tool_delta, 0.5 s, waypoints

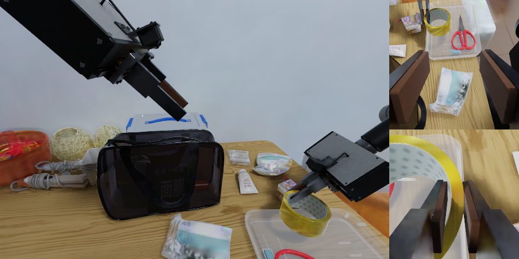R 236 307 338, -69 72 -1, 1 1 100, 10. L -24 67 242, 71 71 -1, -1 0 -100, 36. Base. Camera 389, 0 39 92, 100 -1 0

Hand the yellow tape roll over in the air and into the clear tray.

R485495502500500501490 L500500500500500500499 B500500497
